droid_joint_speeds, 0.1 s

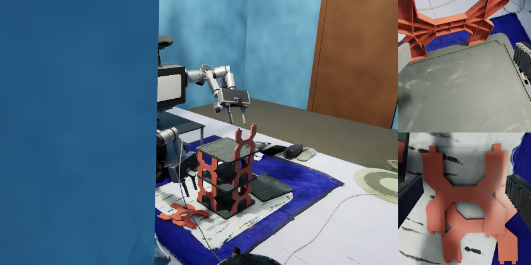R joints 146 -100 -76 -50 -7 95 -13, 548 -201 183, 18 18 -97, 20 -97 -14, 56. L joints -142 -105 128 -96 -13 102 -33, 580 81 484, 58 -36 -73, -36 -92 16, 69. Camera 1500 -998 938, -70 62 -34, 66 75 0

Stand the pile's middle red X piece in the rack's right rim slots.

[0.00, 0.00, 0.00, 0.00, 0.00, 0.00, 0.00, 0.39, 0.02, 0.17, -0.38, -0.32, -0.91, 0.02, 0.52, 0.24]
